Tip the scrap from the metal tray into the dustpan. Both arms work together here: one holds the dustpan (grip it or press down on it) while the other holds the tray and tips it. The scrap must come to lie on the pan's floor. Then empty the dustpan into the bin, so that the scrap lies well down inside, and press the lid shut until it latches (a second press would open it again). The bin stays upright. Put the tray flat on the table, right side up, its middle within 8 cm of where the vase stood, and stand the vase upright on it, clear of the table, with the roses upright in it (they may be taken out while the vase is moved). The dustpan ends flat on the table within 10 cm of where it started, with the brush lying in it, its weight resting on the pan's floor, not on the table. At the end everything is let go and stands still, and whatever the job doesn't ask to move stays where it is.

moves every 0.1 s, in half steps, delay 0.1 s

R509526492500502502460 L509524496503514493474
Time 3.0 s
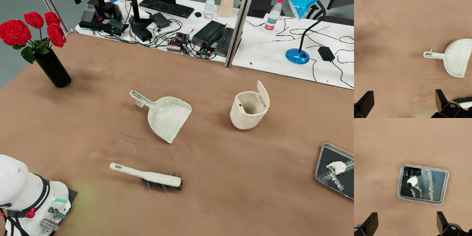C556 R673586324496600501592504461085e629530214 L427580415500600494595498469084e383534313

R517552482503502505460 L516548490505526487474
R529584471504504507460 L527576484508542480475
R534604460506506511465 L530592469511552473490
R533614452509504512480 L528600459512558471500
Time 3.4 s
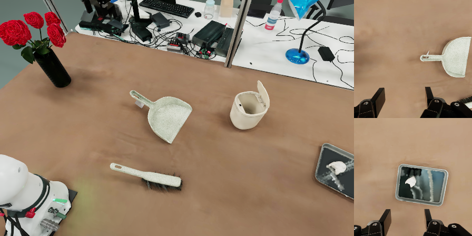C556 R676594323495600501591505459048e630530214 L431587417505600496589494456058e383533311

R530614447511504514489 L523600454514558468500
R525610444511504514500 L519600453514558468500
R522606442511504512500 L519600455514558468500
R521604444513504512500 L520600457516558468500
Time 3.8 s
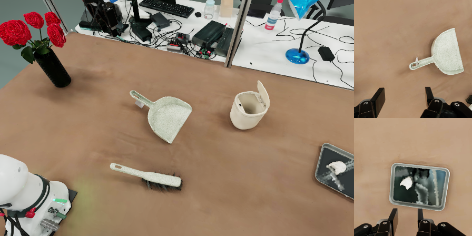C556 R683614317489599503589511456032e631530213 L437604413519598497569484429058e381531304

R521602446513504512500 L524598460515560466500
R522602448513506512500 L525596462516560468500
R524604450513506512500 L527596464516558468500
R527606455511506512500 L530594467516558468500
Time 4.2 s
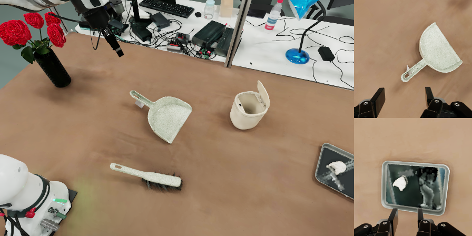C556 R688631309484598507587517453032e632530212 L442621408533594494540480410058e381531302

R530610459511504512500 L535596470516558468500
R535614462509504512500 L538600476514560468500
R538618465509504512500 L541604481514560468500
R538618465509504512500 L542606485514560468500
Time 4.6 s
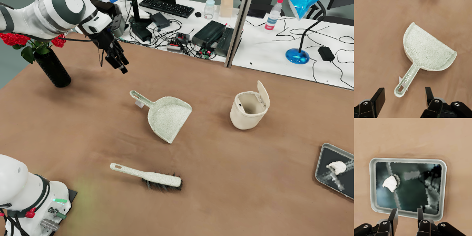C556 R693648302479597512584524451032e636531215 L447637403545589487506483402058e381532306

R540618465509506512500 L544606487513558467500
R540616467509506512500 L543604489514558468500
R540612467508506510500 L545600489514556468500
R535596472508504509500 L542584493512548471500
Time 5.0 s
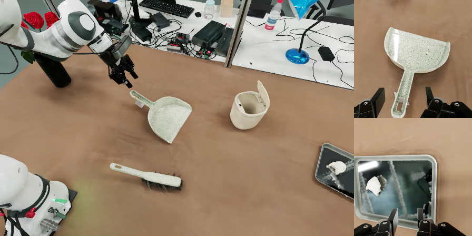C556 R699666296473595515580531449032e643534223 L451654398552582476472490404058e384536316

R530582477508502507500 L541566500509540476500
R518548490507502505500 L531536510506524482500
R513520501506500501500 L524512515505512487500
R508500510 L517494515504504489500
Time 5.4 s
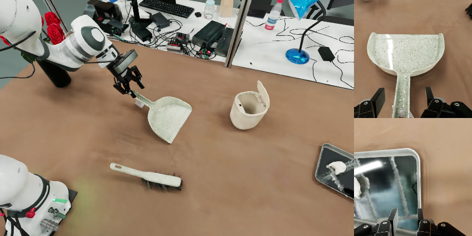C556 R702679291470594517578535448032e650537229 L455665396554578468453497412058e386540326

R507490513506498499500 L513488512502502491500
R505490513 L510486510501500494500
R504490511 L510488508501500494500
R502492510 L508490507501500494500
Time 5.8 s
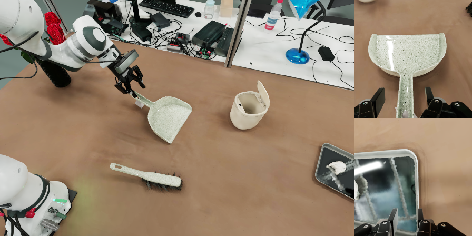C556 R703680291470594517578534448032e651538229 L456665397554578468451498413058e386541327

R502492510 L508490507501500494500
R502492510 L508490507501500494500
R502492510 L508490507501500494500
R502492510 L508490507501500494500
R502492510 L508490507501500494500
R502494508 L505492505499498494500
R499494506 L503494503
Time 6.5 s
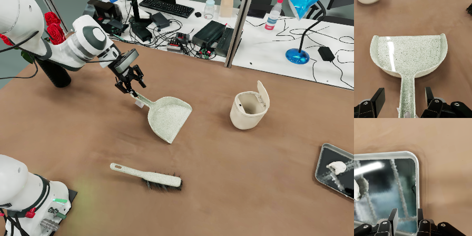C556 R703679292470594518578535449032e651538229 L457665398555578469451499413058e386541327

R498496502
hold
hold
hold
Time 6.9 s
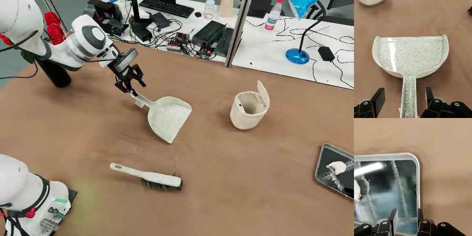C556 R703679292470594519579535449032e651538229 L457664398556577469452500412058e385541327

hold
hold
hold
hold
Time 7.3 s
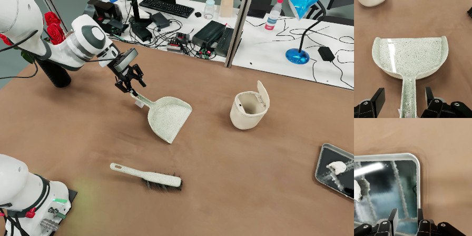C556 R703679293470594519579535449032e651538229 L457664398556576469452500412058e385541327

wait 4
R497514497 L502514498
R497530497 L503530495
R497550495 L505548493502502500500
R498566492 L503560493
R502562491 L502552498
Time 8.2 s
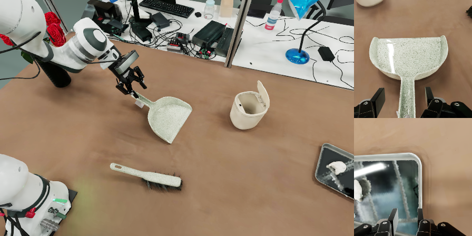C556 R702680293469593520578537450032e651538230 L458667397557576467451499413058e386542329

R505562495 L500548500
R506554499 L498542502
R506548501 L499536504
R507538503 L499528504
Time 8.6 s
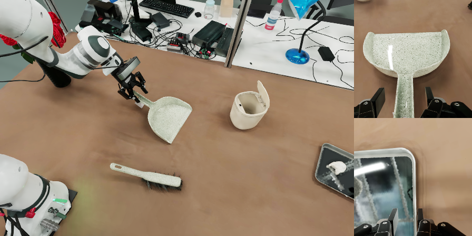C556 R702687291469593520578537450032e653541233 L458674396557575467450499413058e387545333

R507534505 L499524504
R507534505 L499522504
R508534507 L499524506
R508534507 L499524506
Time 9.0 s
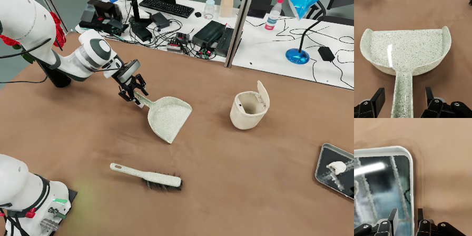C556 R702689291469593520578537449032e654542235 L458677396557575467450499413058e387546335

R509534504 L499524506
R509534504 L499524506
R509530506 L499518506
R509526506 L499512506
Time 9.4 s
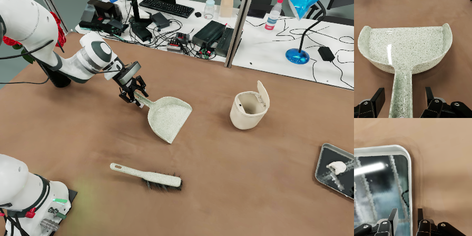C556 R702691291469593519578537449032e655542236 L458680396557575467450499413058e387547336

R509524506 L499508506
R509520506 L499506506
R509520504 L499506504
R509520504 L498504500
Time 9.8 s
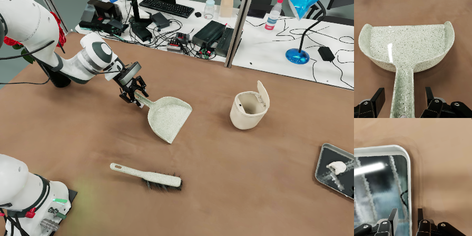C556 R702692291469593519578536450032e655543236 L458681397557576468451500413058e387548336

R509520504 L498504498
R509520504 L499502496
R509520504 L499502496
R507518505 L499502496
